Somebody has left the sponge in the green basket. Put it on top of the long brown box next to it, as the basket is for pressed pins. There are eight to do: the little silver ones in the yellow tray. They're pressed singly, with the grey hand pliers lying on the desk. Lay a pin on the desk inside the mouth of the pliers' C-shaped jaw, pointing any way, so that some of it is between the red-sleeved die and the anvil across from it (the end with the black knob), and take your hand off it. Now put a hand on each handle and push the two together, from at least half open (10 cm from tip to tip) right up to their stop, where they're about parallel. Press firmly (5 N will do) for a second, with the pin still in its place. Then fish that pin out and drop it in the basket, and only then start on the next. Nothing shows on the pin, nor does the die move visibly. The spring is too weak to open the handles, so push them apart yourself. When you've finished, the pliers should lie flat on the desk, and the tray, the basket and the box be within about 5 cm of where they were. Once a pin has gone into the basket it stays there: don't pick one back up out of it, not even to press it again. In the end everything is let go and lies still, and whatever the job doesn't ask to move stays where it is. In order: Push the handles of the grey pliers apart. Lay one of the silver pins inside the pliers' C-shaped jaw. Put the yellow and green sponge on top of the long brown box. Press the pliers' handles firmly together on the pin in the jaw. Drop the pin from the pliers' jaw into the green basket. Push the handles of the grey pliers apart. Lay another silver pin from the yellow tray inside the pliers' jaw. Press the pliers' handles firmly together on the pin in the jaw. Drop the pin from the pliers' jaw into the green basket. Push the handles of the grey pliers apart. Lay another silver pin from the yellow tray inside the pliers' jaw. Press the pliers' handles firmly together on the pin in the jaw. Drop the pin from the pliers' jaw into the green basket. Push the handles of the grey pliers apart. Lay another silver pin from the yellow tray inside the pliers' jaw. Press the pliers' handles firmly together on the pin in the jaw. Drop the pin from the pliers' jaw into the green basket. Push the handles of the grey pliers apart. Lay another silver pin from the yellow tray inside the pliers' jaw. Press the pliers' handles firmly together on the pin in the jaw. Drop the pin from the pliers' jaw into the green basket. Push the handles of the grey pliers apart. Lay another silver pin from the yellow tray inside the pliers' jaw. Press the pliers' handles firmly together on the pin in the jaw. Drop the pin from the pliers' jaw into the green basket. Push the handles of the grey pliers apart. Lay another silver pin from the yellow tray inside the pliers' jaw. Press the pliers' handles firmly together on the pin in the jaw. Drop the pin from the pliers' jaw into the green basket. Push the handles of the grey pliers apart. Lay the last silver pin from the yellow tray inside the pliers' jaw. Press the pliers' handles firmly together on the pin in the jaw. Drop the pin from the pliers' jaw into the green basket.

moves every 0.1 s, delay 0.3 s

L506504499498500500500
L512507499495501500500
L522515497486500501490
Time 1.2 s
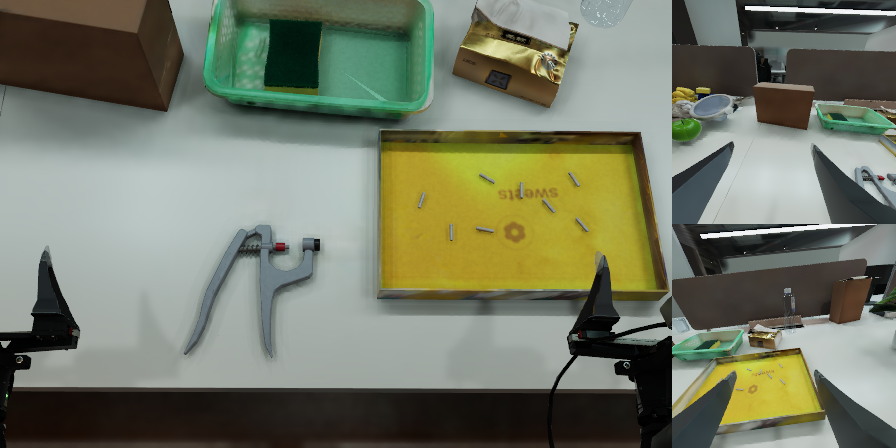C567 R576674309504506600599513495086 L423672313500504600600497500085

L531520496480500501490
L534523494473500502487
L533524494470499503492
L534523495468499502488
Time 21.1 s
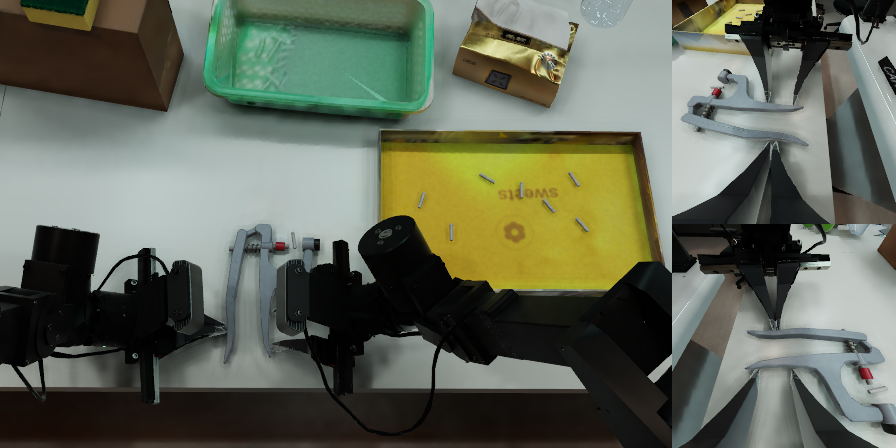C567 R485712302418557500502503600035 L471714302581559506508498400000

R491493494501496504500 L510491495501505494500
R491493494501496504500 L510491495501505494500
R494495496501497503500 L507493497501503495500
R497496498501498502500 L505494498501502497500
R500497500500499501500 L502496500501501498500
R503499501500500500500 L499497500501501500500
R507494501499502499500 L493491497
R510490501499503499500 L487486494
R510482501494513493500 L487483491
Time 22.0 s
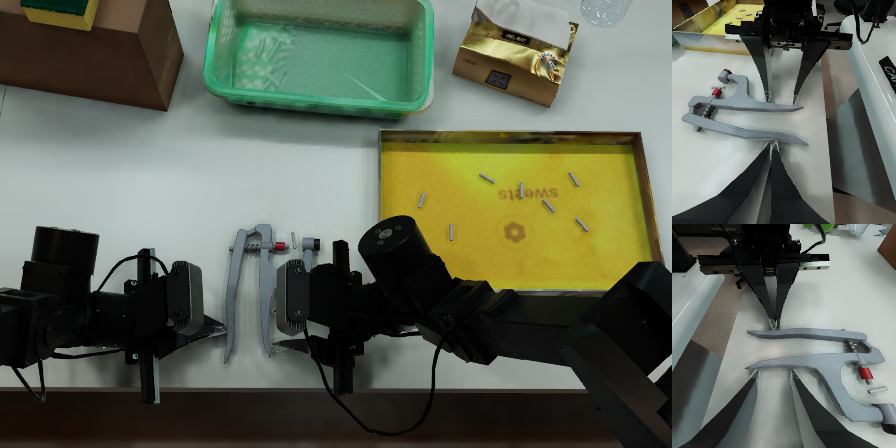C567 R485712302418557499502503600035 L471714302581558506509499400000

R509478501488522487500 L489482487
R506480508483531482492 L494488491
R507488515481536479492 L498495496
R509498520480539478492
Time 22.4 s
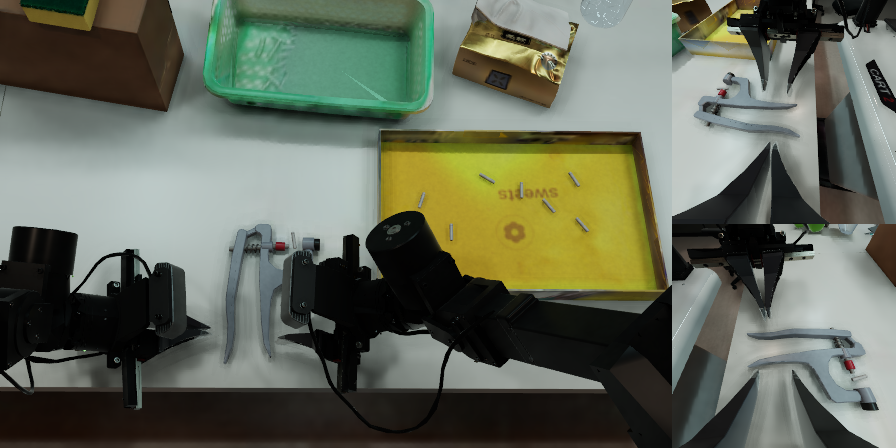C567 R487706303420560505511506599035 L467709300581558506508499400000

R509501521480539478500
R509504523479539478494
R510504523479538477500
R511504524480538477494
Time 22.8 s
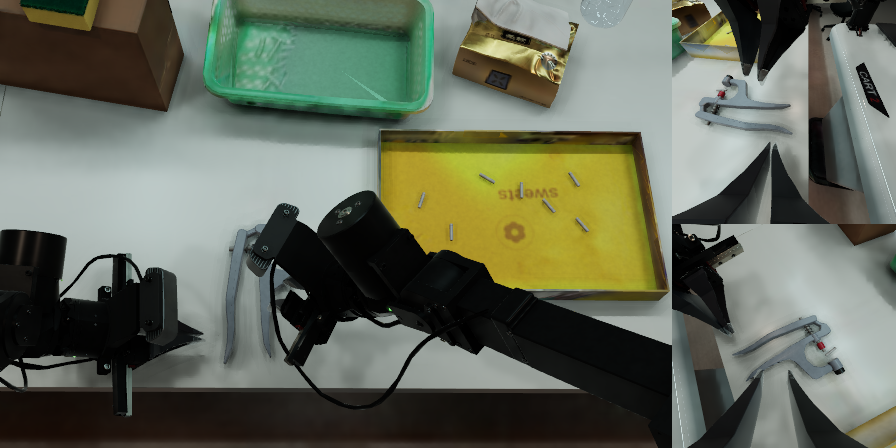C567 R487700310441578520552517584026 L466707298581558505508499400000

R512504523481538477500
R513506523483534479493
R515508524484530481495
R515511519490519487500
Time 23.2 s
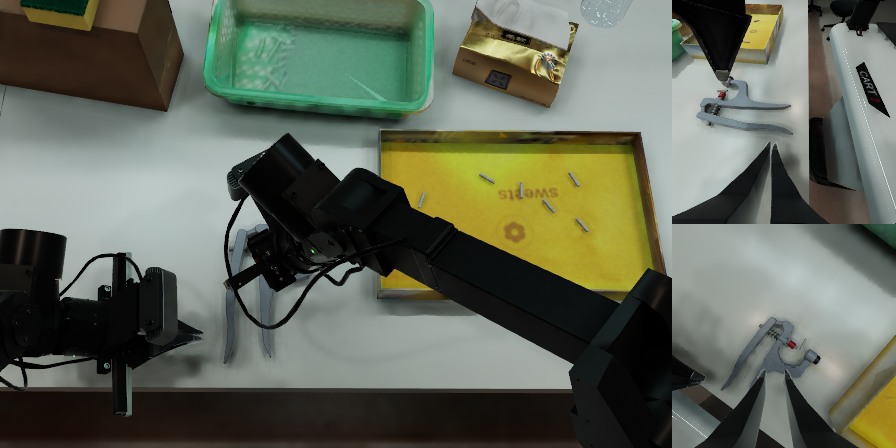C567 R486699321473594520587515547019 L466706298581558506507499400000

R514514512495509492500
R510508505498503496500
R505502502
R505498501
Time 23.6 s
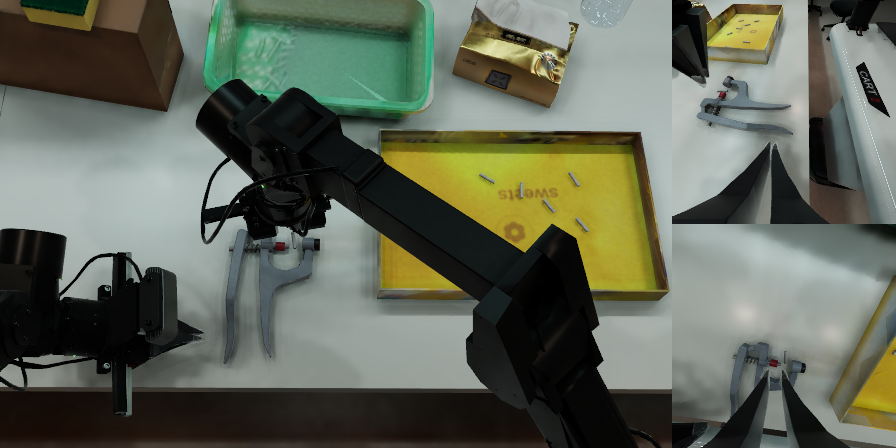C567 R487703330494599510598505517013 L466706298581558506507499400000

R505499500
R506500499
R506500499
R505500499
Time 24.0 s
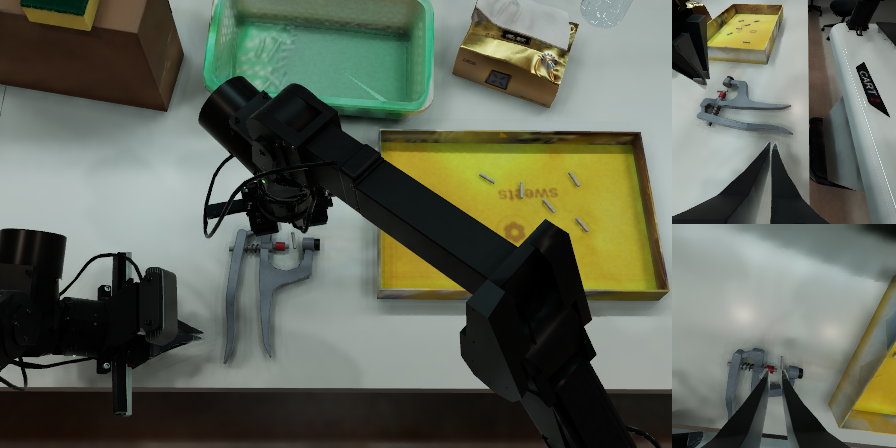C567 R488704331494599509599504516013 L466706298581558506507499400000

R504500500
R502500500
hold
hold
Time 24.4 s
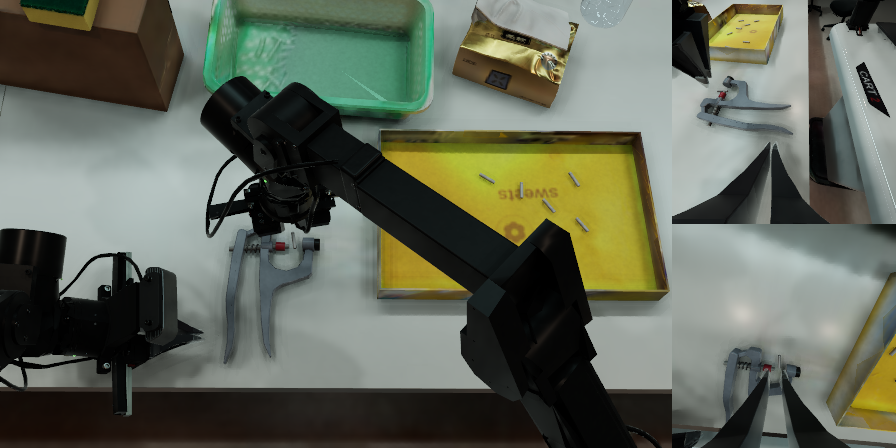C567 R489704331496600508599503515013 L466706298581558506507499400000

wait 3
R500504501501501500500
R501509502501502500500
R500514503501503501500
R499516504501503501500
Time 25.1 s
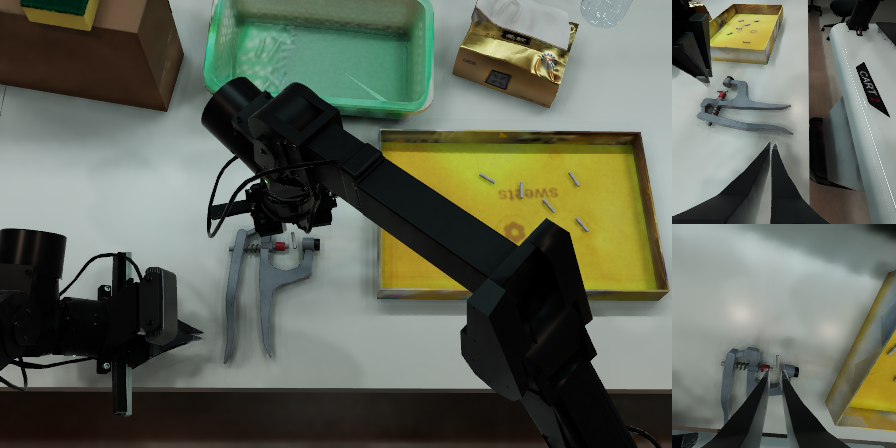C567 R489705331497600508599502515013 L466706298581558506507499400000

R498515504
R498514504
R498510502
R499505502
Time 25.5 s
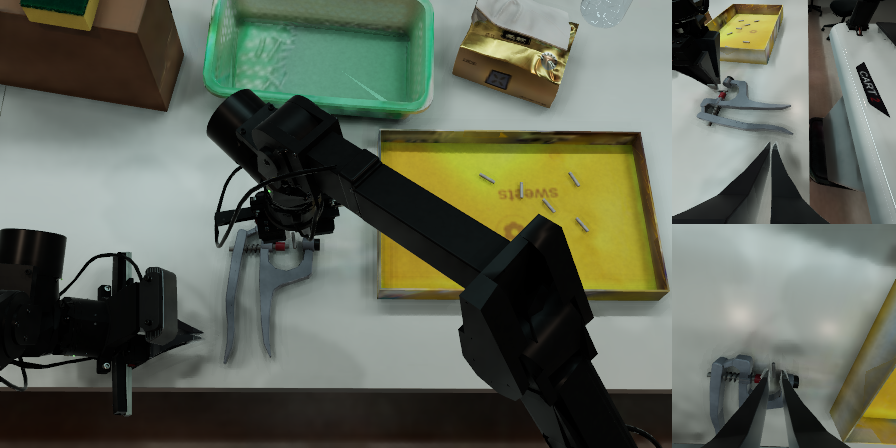C567 R490710331498600508599501512013 L466706298581558506507499400000

R499502502500500501488
R499502501500500501488
R499501501
R499501501
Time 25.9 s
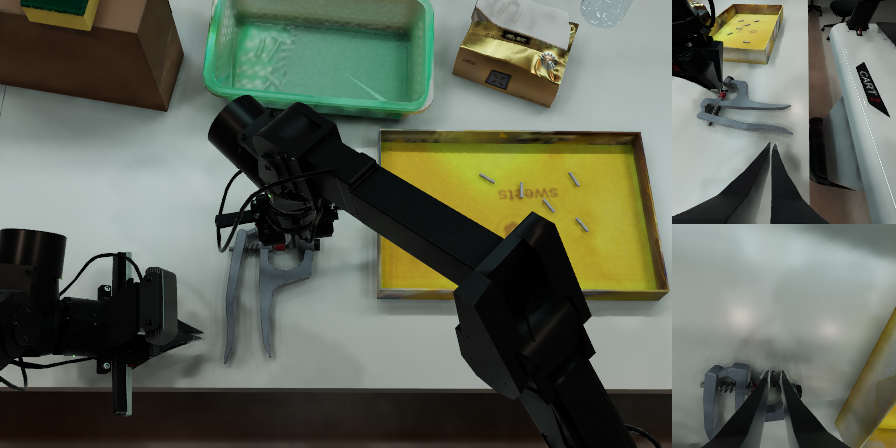C567 R490712331497600509599502512008 L466706298581558506507499400000

R499501501
hold
hold
hold
R499493500
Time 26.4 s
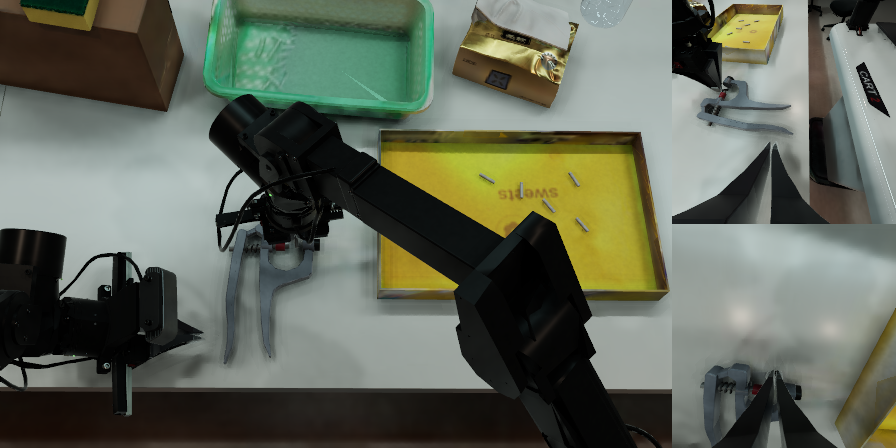C567 R490712331497600509599502511003 L466706298581558506507499400000

R499485500
R501469505502499500499 L502499500498495501500
R504457508504499501499 L504499501496491503500
R509451521509498503499 L507500504491479508500
R512449533513497505499 L509501507487469512500
R515463548516496506499 L509500510484460514500
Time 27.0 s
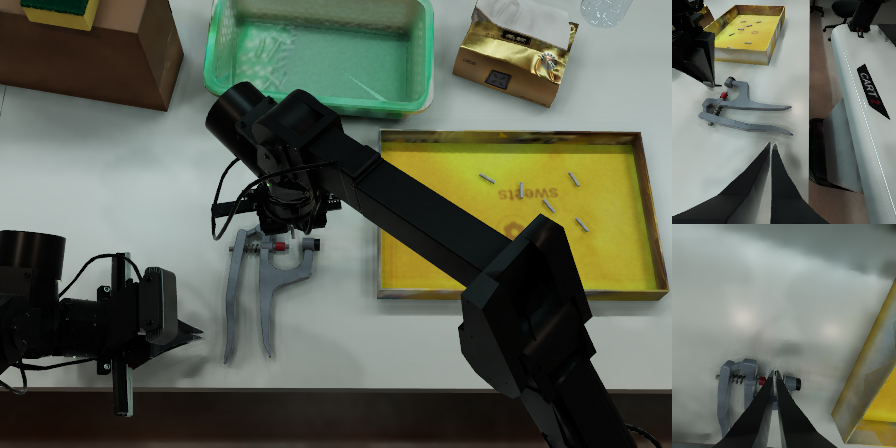C567 R489706333495599511599503511003 L467706298581558507510499400000

R517479557518496507499 L507501511482454515500
R516491562518496507499 L505501511481452516500
R514493564519495508499 L504500511482451516500
R512494565517495507499 L503501510482451516500
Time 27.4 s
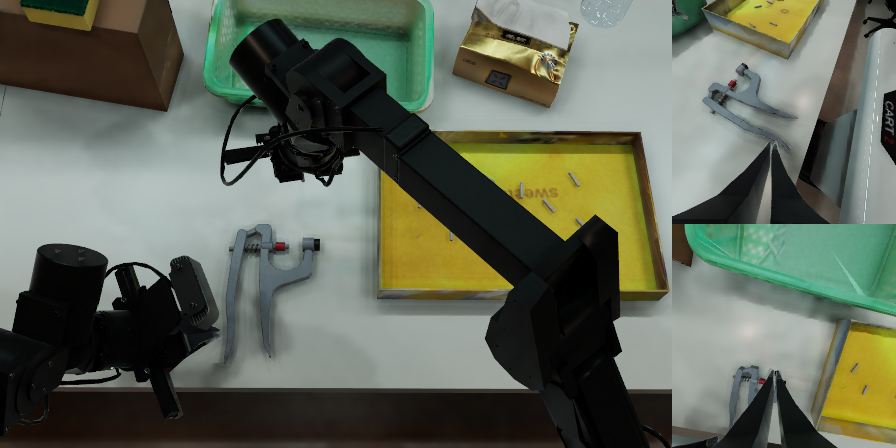C567 R493693346488596525598509515003 L472705298566572523543489410000

R512499565515495506499 L502502508483451517500
R509516553510496504499 L501502507484454516500
R506530542506497503499 L500502505486457516500
R501529525502497501499 L499506504491470511500
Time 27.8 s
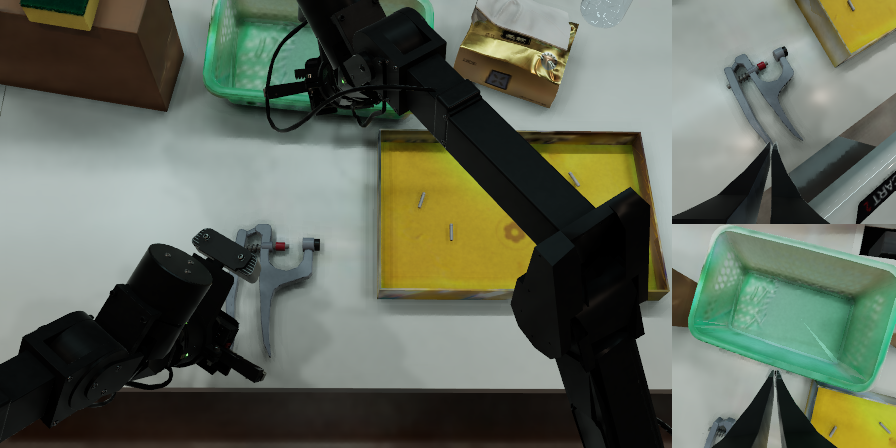C567 R501692371479587544597513520003 L476705301534589531585485449000

R499520514 L500509504497483507500
R497503507502498501499 L499506504500492504500
R496495505503499502499 L499501505502496502500
R497494503 L497499504503498502500
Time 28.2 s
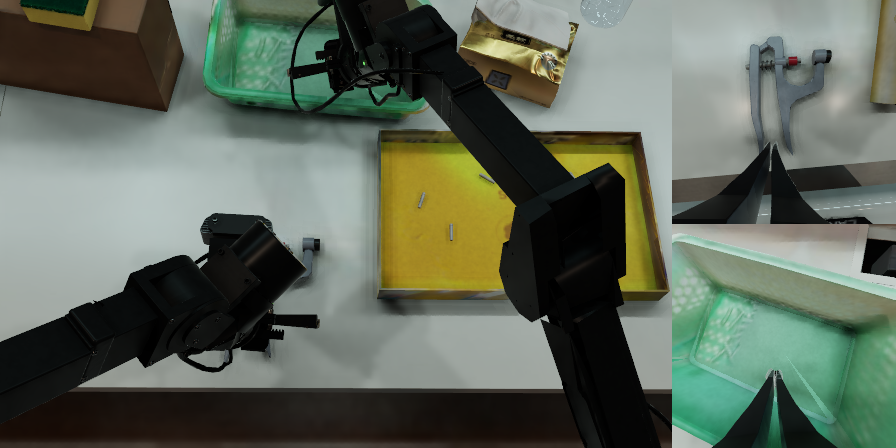C567 R504705384476585547596514523003 L479706302508597523599494491000

R498495502 L497500504503499502500
R498494501 L497500504503499502500
R498494501 L497499504502499502500
R498494501 L498500502
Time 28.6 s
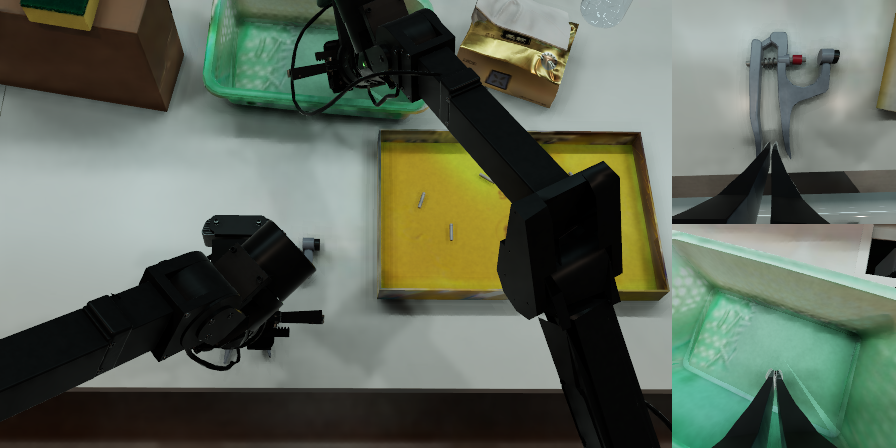C567 R504706385476584548596514524003 L480707302506597522600495495000

R498494501 L498500501
R499495501
R499497500
hold
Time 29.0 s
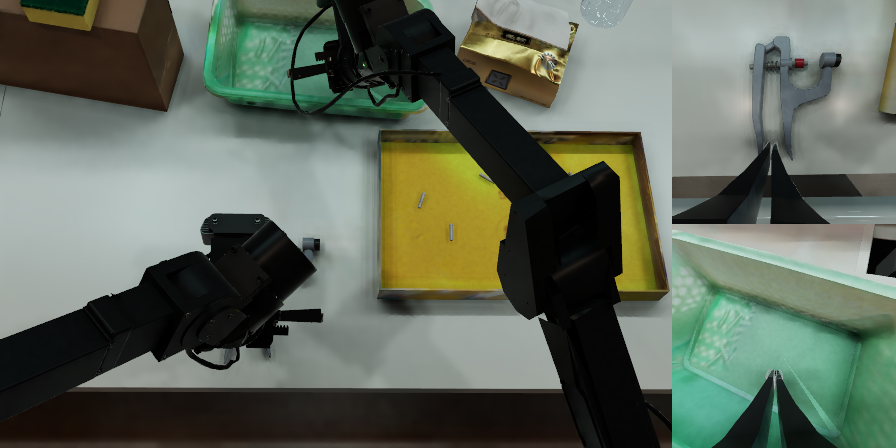C567 R504706385475584548596515524003 L479707303505597524600496496000

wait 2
R500499500500500500514 L499507499500500500514
R500500500500500500512 L498514499500501500506
R500500500500500500508 L499518499
L501518500
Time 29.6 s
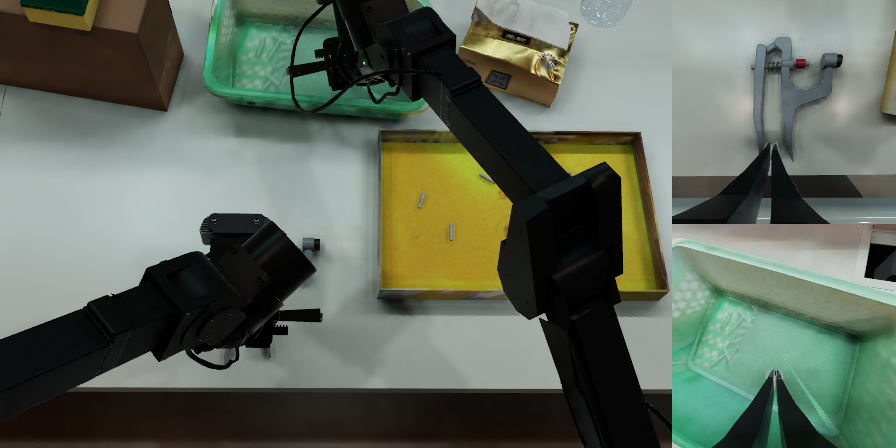C567 R504705386475584549596515524004 L479707303504597524600497496001

R501493497499501500500 L502511501501500499517
R502486494498502499500 L502504501501500499518
R509472486493508499500 L498500501501502499525
R516463479489513498500 L493500500500504500516
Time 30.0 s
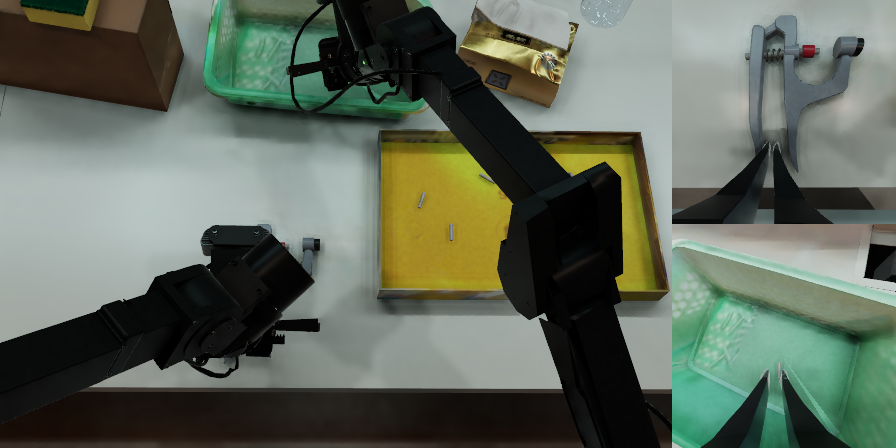C567 R504705386475584549596515524013 L478713302503597524600498496006

R532474470484518496500 L491500500500506500522
R545494463480521495500 L492499500500508500515
R548512456477523494500 L493499500500509500522
R545510455479524495500 L493499501500509499515
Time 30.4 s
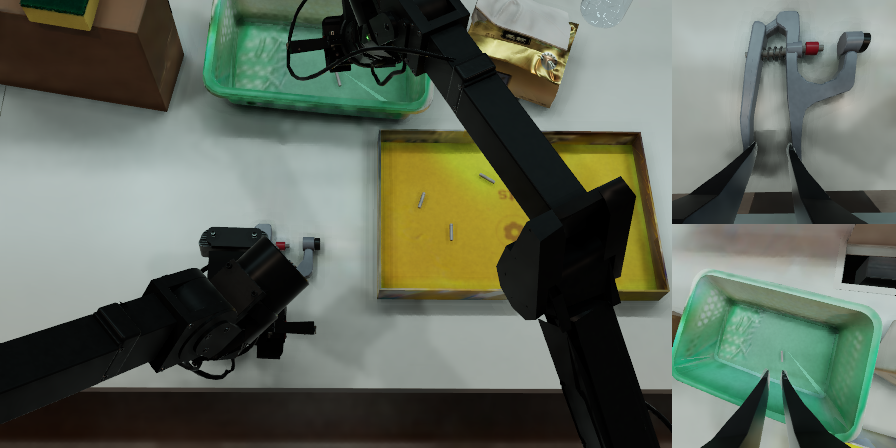C567 R506691382478586546598517515013 L477714302504597524600498493036

R535512451481522495505 L493500502500509499522
R527517446482521496505 L493500502500510499515
R522525447485517496500 L497500501500507500509
R519529451489514497500 L500499500500504499500
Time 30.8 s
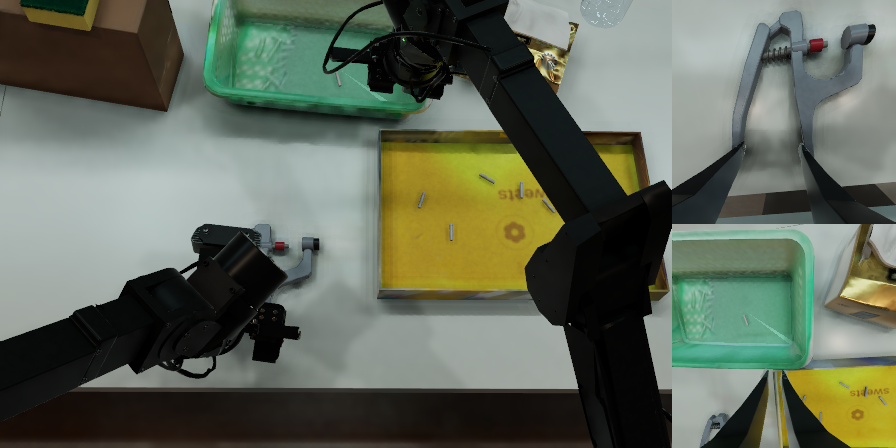C567 R521691366493596526598511485014 L473714303506597524599498484063

R511527470495508498500 L501491500500502499495
R506523485499504499500 L501483500500501499494
R502514496 L497479501503507496482
R502506498 L490481502506513494485
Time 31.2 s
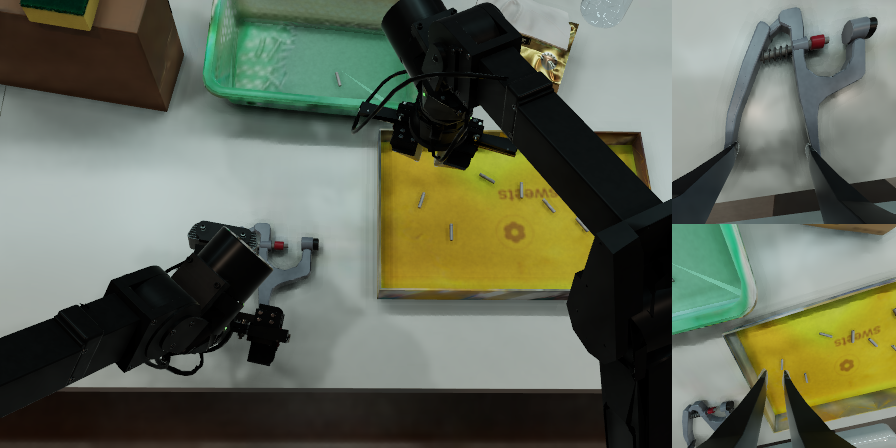C567 R529699347501600510594503466018 L471714303507597524597498478074

R502503499 L484488504512527490475
R503503497 L484493507517538485482
R503503497 L486495509521545483476
R503503497 L490495510524548481484
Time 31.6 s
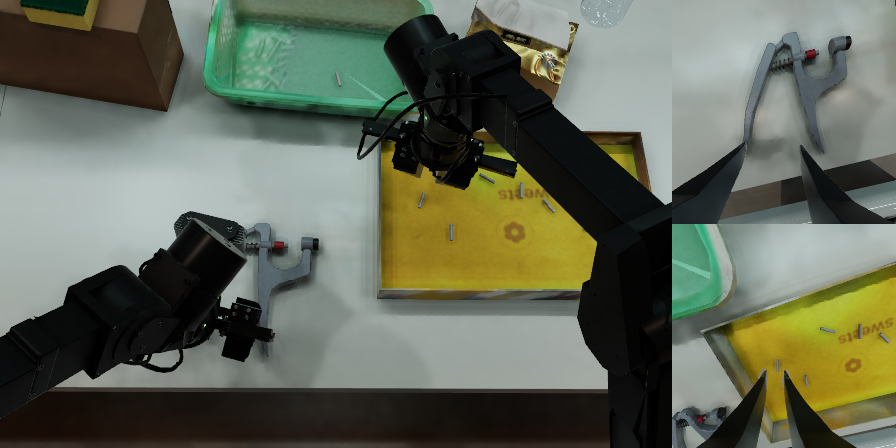C567 R529702345500599511593504465018 L468707304515595528595495468053

R503503498 L491497508524547481476
R503503498 L491499507524546482484
R502502498 L495499505520536486483
R501502499 L498498503515526489491
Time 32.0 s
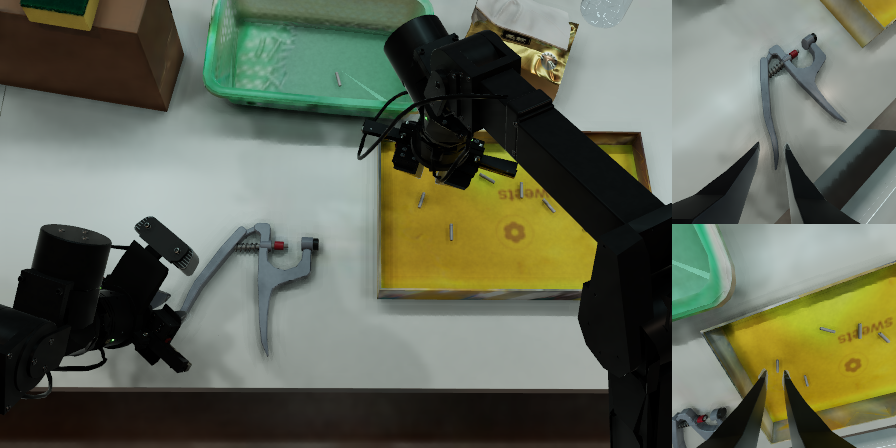C567 R529703345501599511593503464018 L459708307547582532568489428022

L502495502510515493500
L503496500505507496500
L505495499503503497500
L505495499501502497500
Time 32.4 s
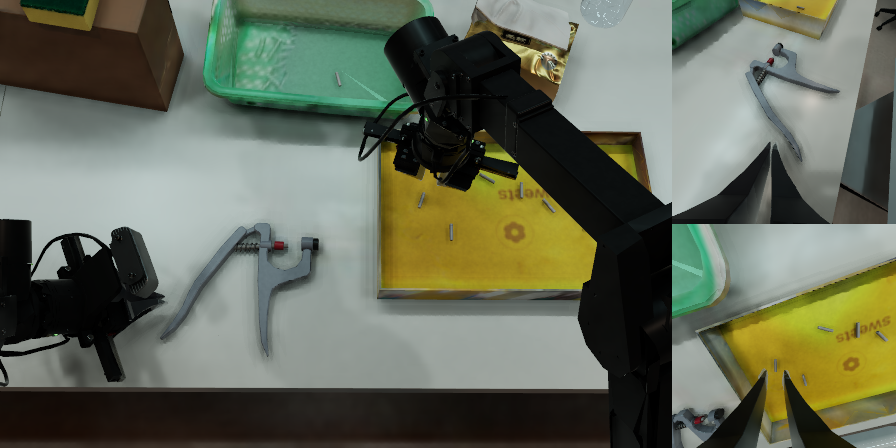C567 R530703345501599510593502464018 L454709309568569525536497407000

L505496499501502497500
L504496499501502497500
L503496500501502497500
L502497500
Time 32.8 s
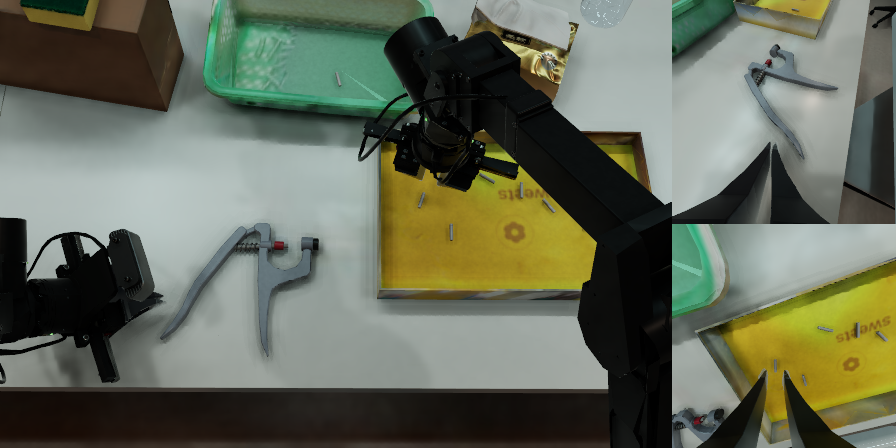C567 R530703345502599510593502464018 L454709309569568524534499406000

hold
hold
hold
R499509500500500500495
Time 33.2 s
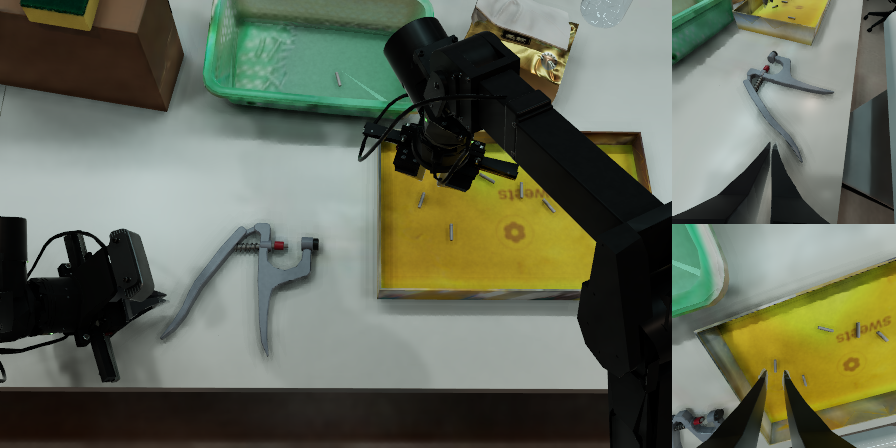C567 R530703345502599510593502464018 L456708309572566523532499405000

R498518500500500500495
R497522501
R497521502
R497512503
R498504503
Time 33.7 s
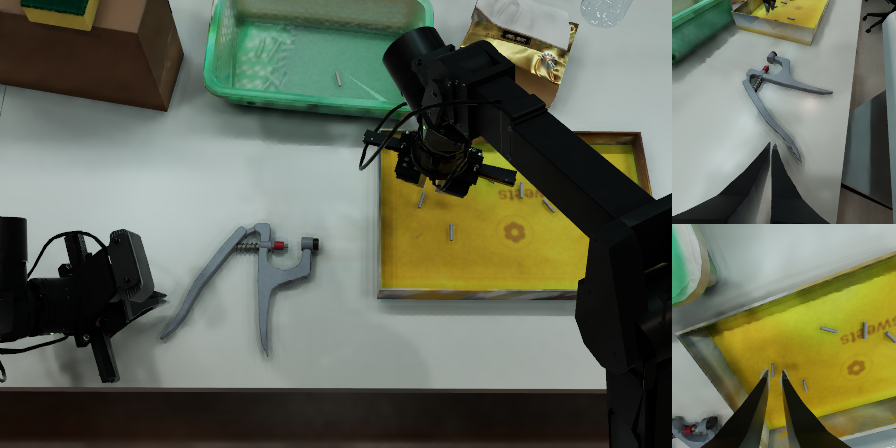C567 R530708344502600509593501464014 L456708309572566523531499405000

R498500503501500501487
R498500503501500501487
hold
hold
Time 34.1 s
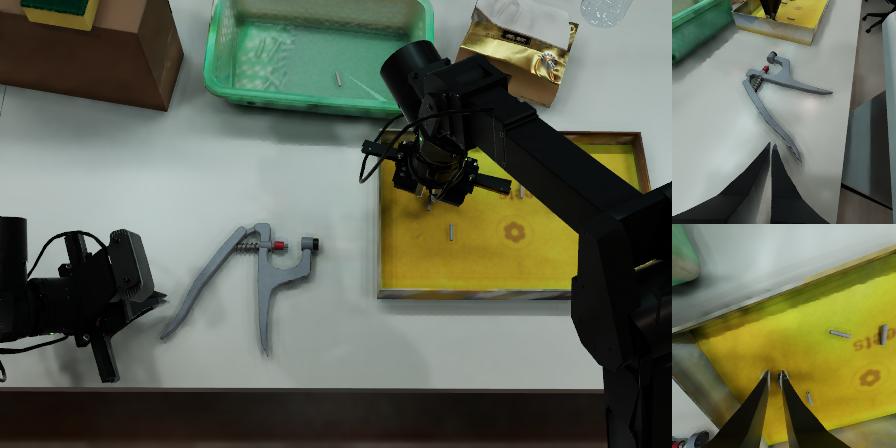C567 R530711344502600509593501464009 L456708309572566523531499405000

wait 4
R500492501500499500498
R500484501500498500498
R494467497500492500498
R488455493500486500498
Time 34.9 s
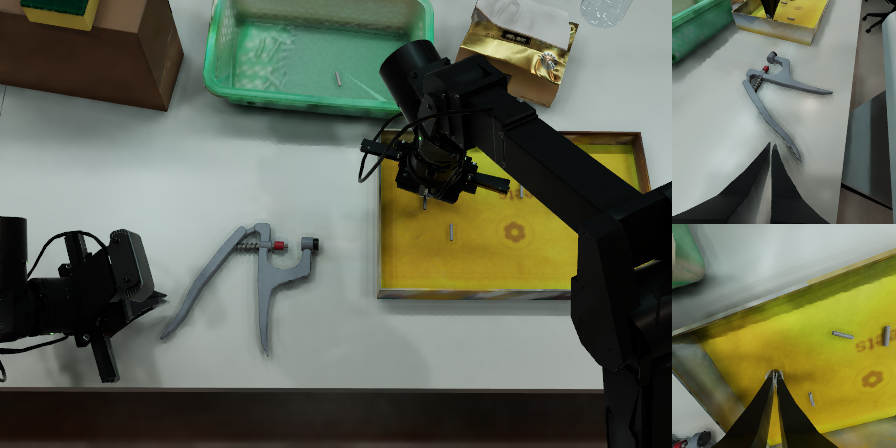C567 R529711344502600509593502464003 L456708309572566523531499405000

R467463485500480500498
R450480478499476500498
R439496473498476500498
R438503474498478499498
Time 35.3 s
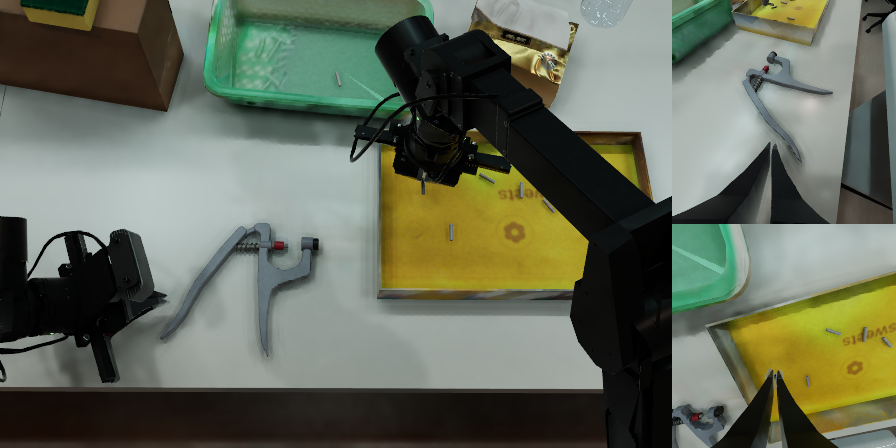C567 R526701345501599511596502473003 L456708309572566523531499405000

R442506477499482500498
R444508477499485500498
R461511483499491500498
R477513488499496500498
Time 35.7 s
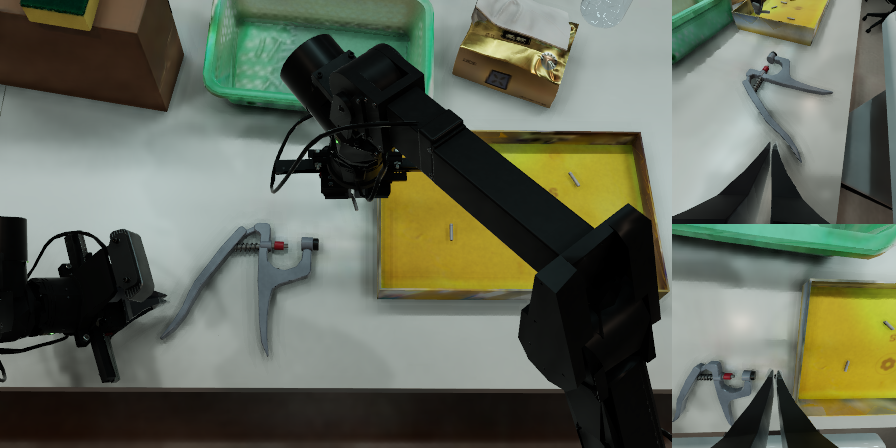C567 R504699337498599510600502501003 L456708309572566523531499405000

R491507495
R497500500
R499497499
R499497499
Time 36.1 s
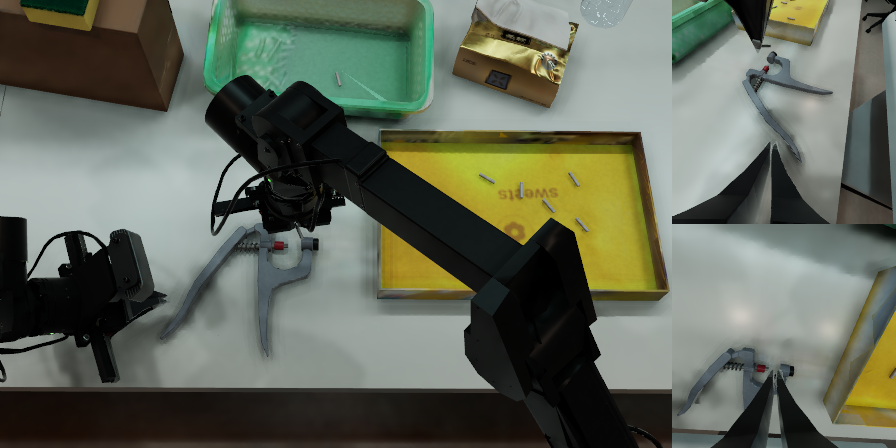C567 R490704331497600509599501512003 L456708309572566523531499405000

R499497499
R499497499
R499497499
R499497499
R499497499
R499498499
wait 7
R499508500500499500498
R497517500499498500498
R497523501
R498526501
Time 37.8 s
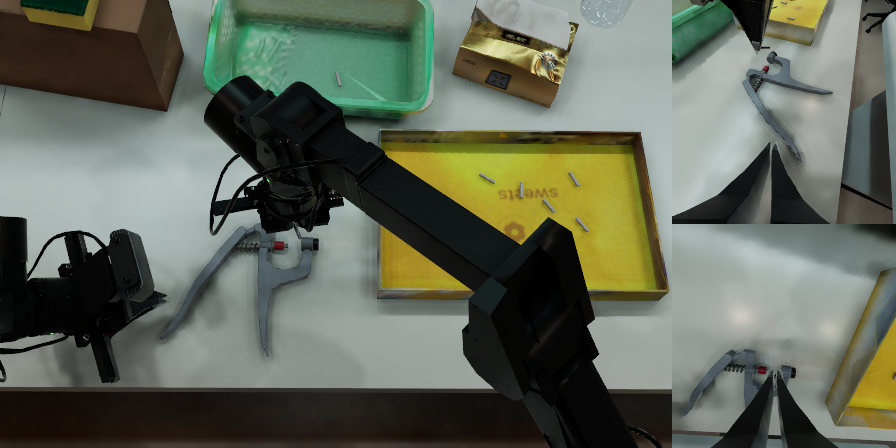C567 R490704331497600509599502512003 L456708309572566523531499405000

R499520500
R499511500
R500505501500499500514
R500505500500499499507
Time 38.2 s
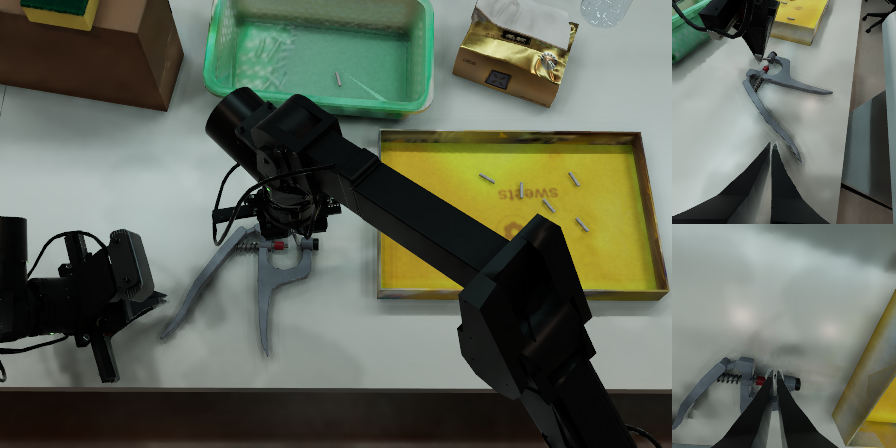C567 R489710331497600509599502512003 L456708309572566523531499405000

R500505500
R500505500
R501504500
R501503500
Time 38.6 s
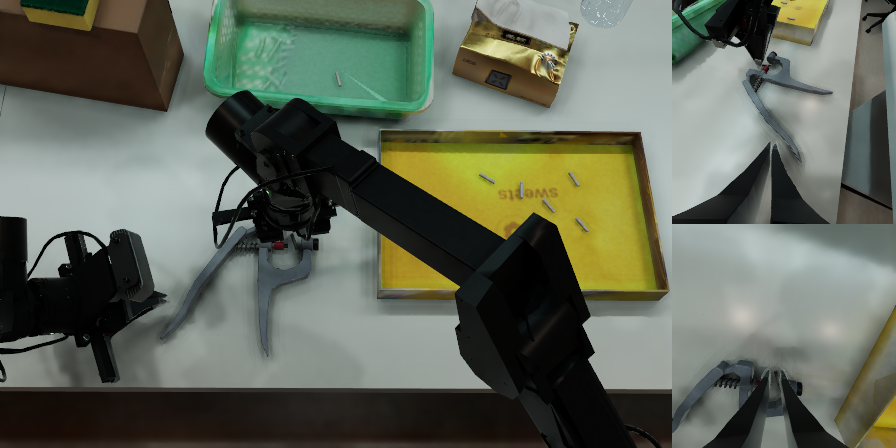C567 R489711331496600509599503513010 L456708309572566523531499405000

R501502500
R501495501
R500488502
R501481502
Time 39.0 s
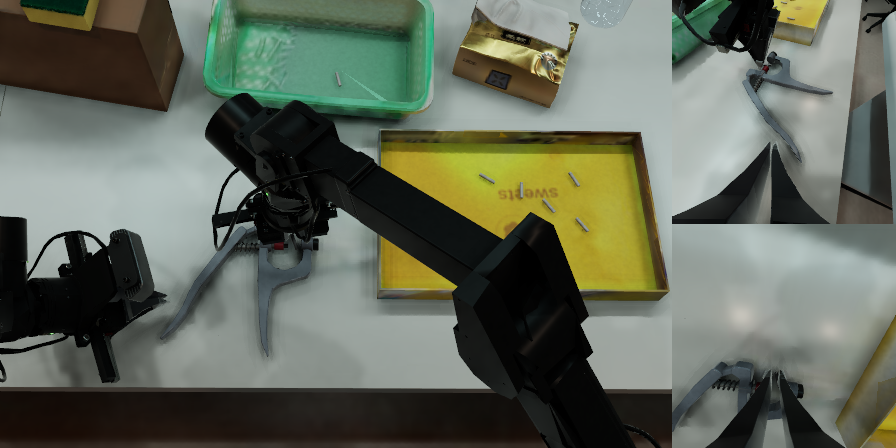C567 R489712331497600509599502513009 L456708309572566523531499405000

R502478501
R503481491504492504500
R502486482507484508500
R496489479513473515508
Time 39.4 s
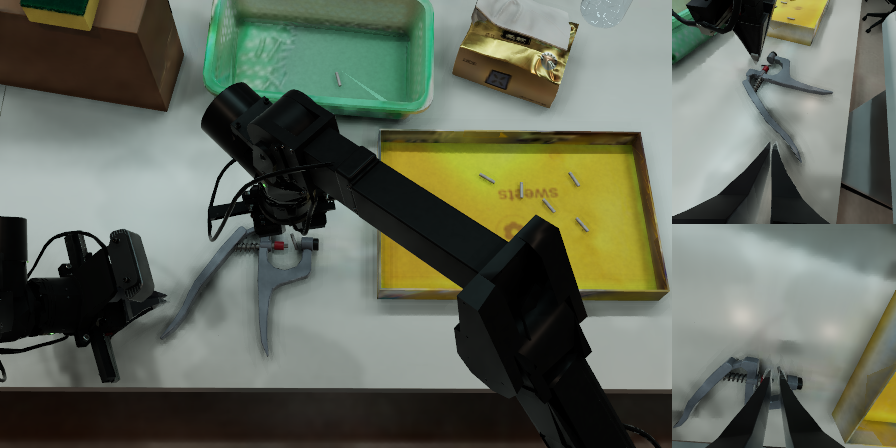C567 R488707332496599509599503514009 L456708309572566523531499405000

R490490480518467520508
R490494481520463522510
R489495483521462523506
R489495483521461524507
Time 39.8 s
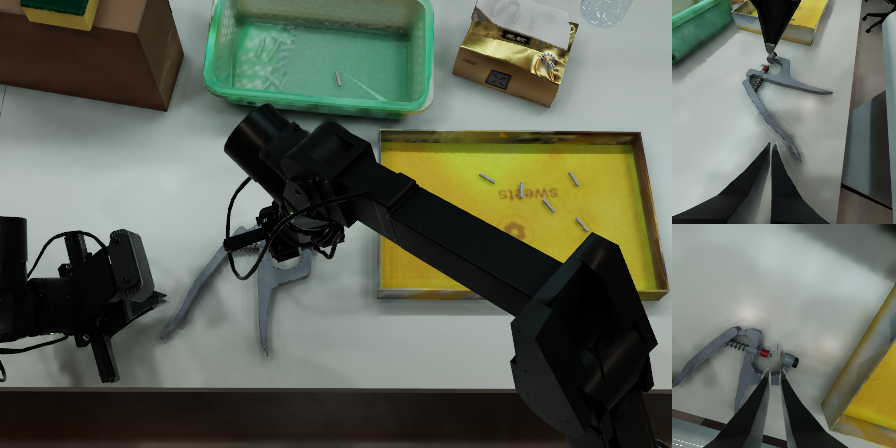C567 R491704324484597515593510536013 L456708309572566523531499405000

R490494483521462524505
R489493481521462524507
R489493478521461524505
R490494478520463522509
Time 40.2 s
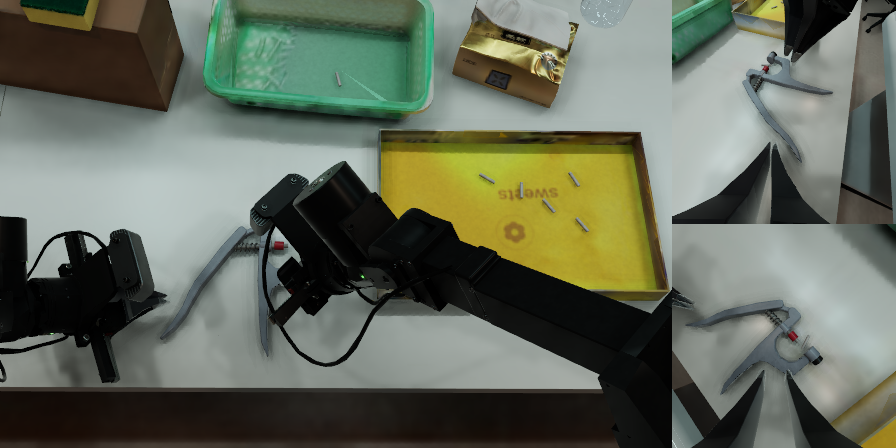C567 R490705315451585520563519575024 L456708309572566523531499405000

R492495477519466521506
R493500482513477515500
R495506486507488509500
R496503494503495504500
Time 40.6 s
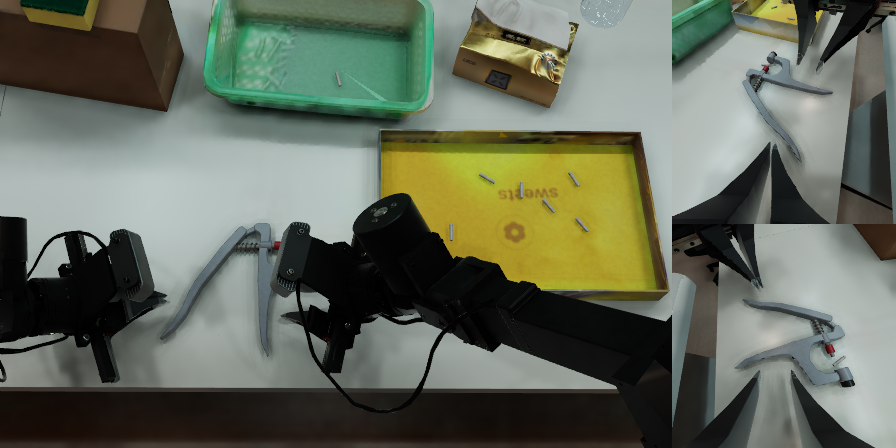C567 R489706307425565508520510598034 L456708309572566523531499405000

R496498497501498503500
R497496498
R497496498
R498497498
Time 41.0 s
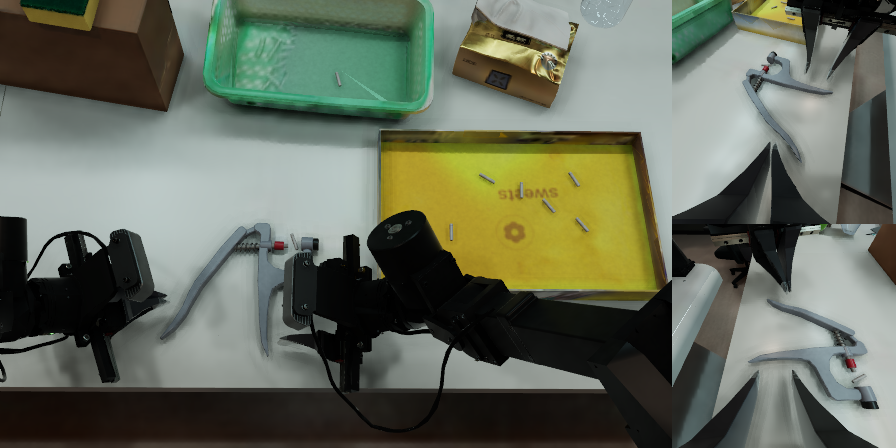C567 R488708303419558502505503600035 L456708309572566523531499405000

R498498498
R499498498
hold
hold
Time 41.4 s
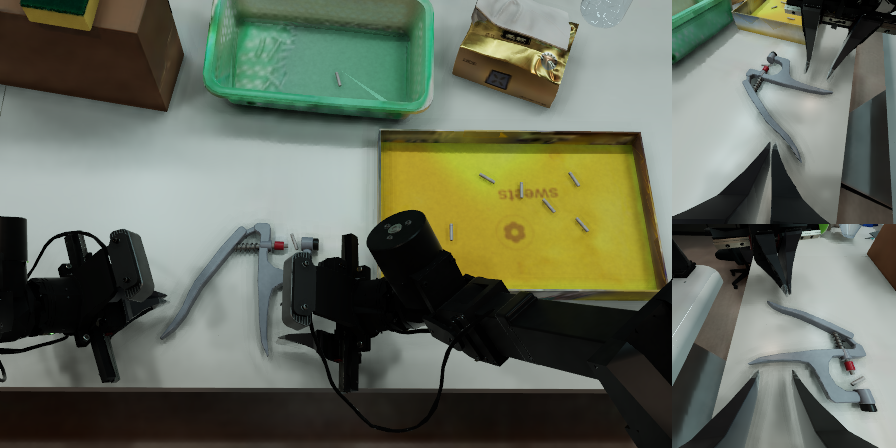C567 R487708303418557502504502600035 L456708309572566523531499405000

hold
hold
R498505500 L501506500
R497510500 L502512501500501500500
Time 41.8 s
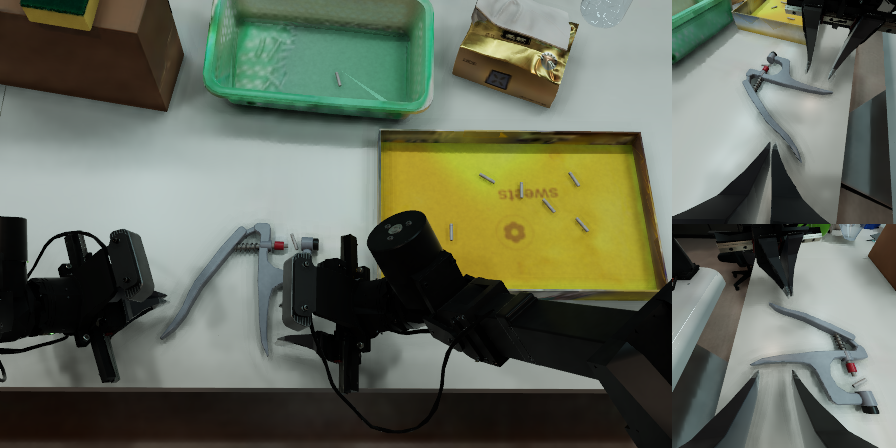C567 R487708303417556501504503600035 L456708309572566523531499405000

R495512500 L507514499501502499500
R493510500 L512513496501503499500
R495505501 L518507492502508497500
R498502503 L521501489502511495500
R499500504 L525498488501513494500
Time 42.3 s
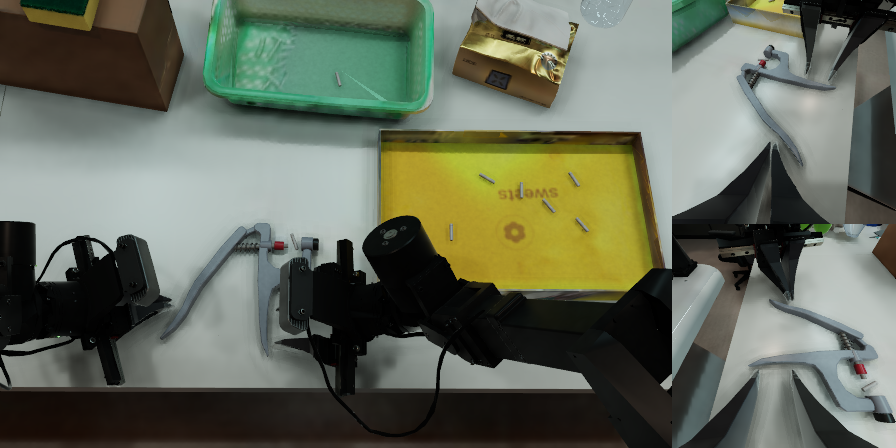C567 R486711302417556500503504600035 L457712309572565522530499404000

R499500504 L526497488501513494500
R500500504 L522497492501512495500
R500500504 L518498494502510495500
R497499501501499500500 L513497495501507495500
